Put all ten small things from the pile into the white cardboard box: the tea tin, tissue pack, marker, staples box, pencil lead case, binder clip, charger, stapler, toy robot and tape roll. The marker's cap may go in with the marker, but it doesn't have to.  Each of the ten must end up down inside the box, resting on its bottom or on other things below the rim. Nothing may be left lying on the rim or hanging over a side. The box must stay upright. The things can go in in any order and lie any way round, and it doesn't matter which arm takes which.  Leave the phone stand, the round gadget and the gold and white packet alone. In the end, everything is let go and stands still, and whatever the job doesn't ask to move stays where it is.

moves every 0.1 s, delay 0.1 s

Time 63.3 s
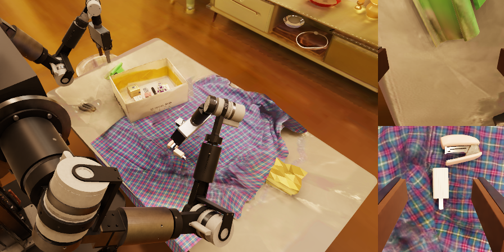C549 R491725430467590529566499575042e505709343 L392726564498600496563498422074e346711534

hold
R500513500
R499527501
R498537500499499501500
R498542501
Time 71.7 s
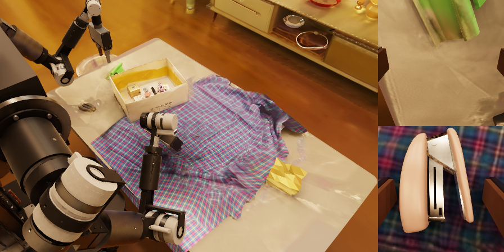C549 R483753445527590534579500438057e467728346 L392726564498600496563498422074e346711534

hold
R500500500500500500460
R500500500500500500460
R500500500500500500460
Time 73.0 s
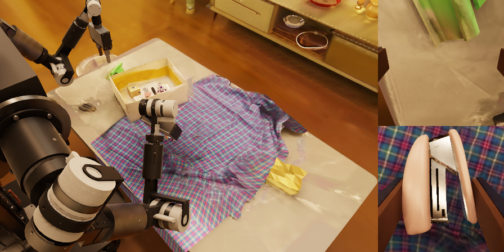C549 R480734449521591537588500452040e472720359 L392726564498600496563498422074e346711534

R482448529500478500490
R477453536499476500490
R472466543499477500490
R469477548500478501490
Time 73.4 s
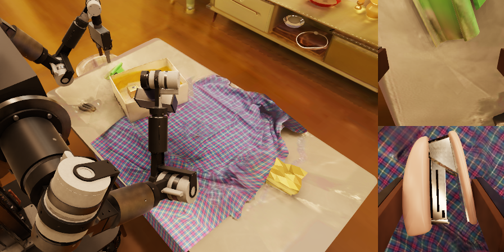C549 R472717461508591540598500481040e477709374 L392726564498600496563498422074e346711534

R466488550499479501490
R465495551499480500490
R465499550499480500490
R465501550499480500490
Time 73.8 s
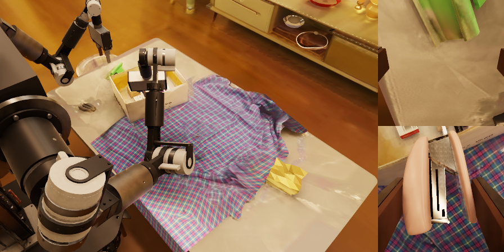C549 R455712486493592539599501516040e472695390 L392726564498600496563498422074e346711534

R469516546499483500490
R472529541499486501490
R481543528499492501490
R489553518
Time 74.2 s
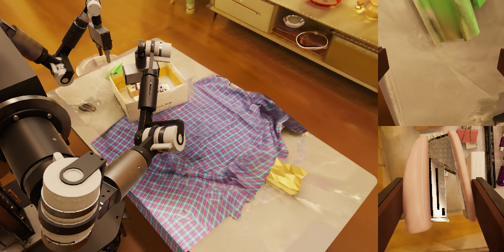C549 R444724504484592537593502535040e466687398 L392726564498600496563498422074e346711534

R494549512
R495539508
R497528505
R499521504
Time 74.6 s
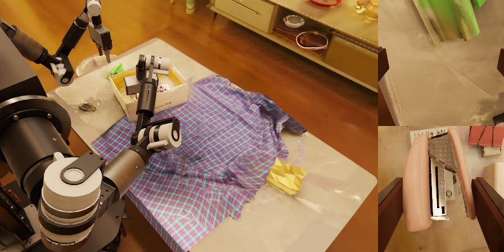C549 R442741508484592536593502536041e464688398 L392726564498600496563498422074e346711534

R500511502500500499514
R501503500500500499511
R499500500500500500507
hold
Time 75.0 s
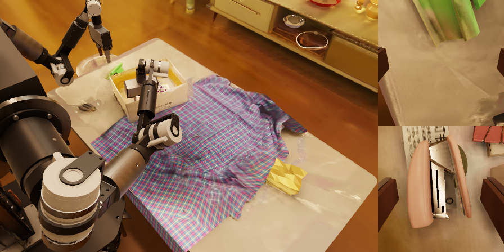C549 R442744508485592536593501536053e465687399 L392726564498600496563498422074e346711534

hold
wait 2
R502486497
R503472494
R505456490
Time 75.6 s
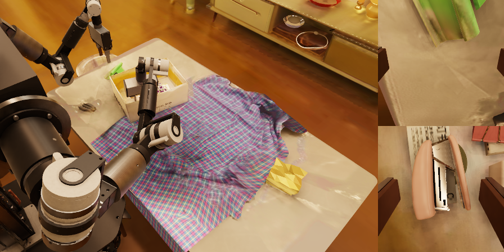C549 R442740507485592536593501536052e467687399 L392726564498600496563498422074e346711534

R506445487
R507442485
R506442483e508491502
R505454485e502493502
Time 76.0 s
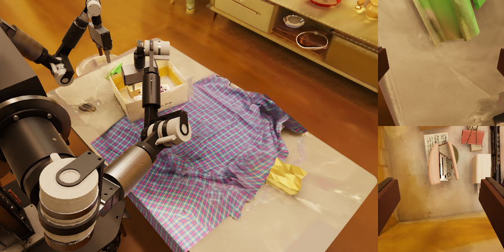C549 R445714499485592536593501536052e473682399 L392726564498600496563498422074e346711534

R503465489
R502482495
R501495499
hold
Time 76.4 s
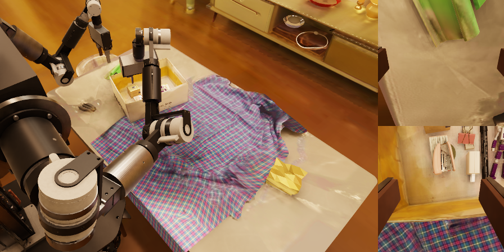C549 R446706497485592536593501536052e474680400 L392726564498600496563498422074e346711534

hold
hold
hold
hold
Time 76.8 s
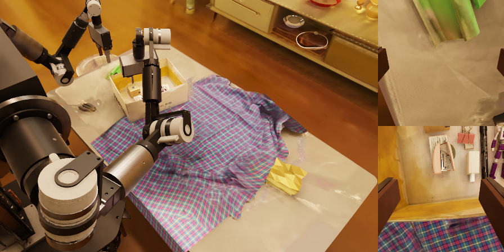C549 R446706497485592536593501536052e474680400 L392726564498600496563498422074e346711534

hold
hold
hold
hold
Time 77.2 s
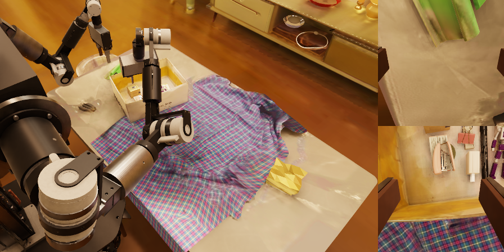C549 R446706497485592536593501536052e474680400 L392726564498600496563498422074e346711534

hold
hold
hold
hold
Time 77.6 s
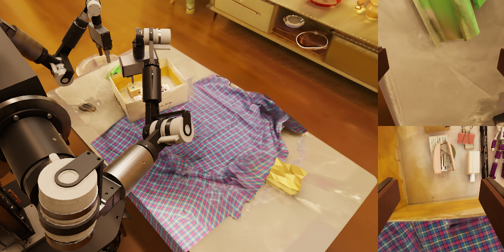C549 R446706497485592536593501536052e474680400 L392726564498600496563498422074e346711534

done
